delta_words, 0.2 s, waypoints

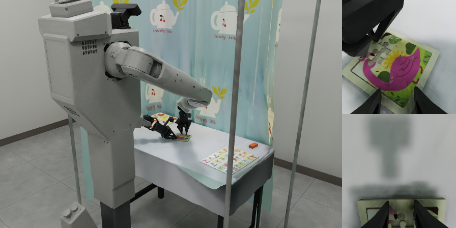R 89 866 2006, 4 99 15, 93 1 -36, 30. L 23 866 1945, 80 57 18, 21 2 -98, 39. Base. Head 0 51. Camera 883, 0 34 94, 100 0 0

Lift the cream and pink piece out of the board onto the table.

R left 3 down 6 near 6 tipnear 1 close 5 L left 8 down 11 near 3 tipnear 1 tipleft 2 close 1 B500500500
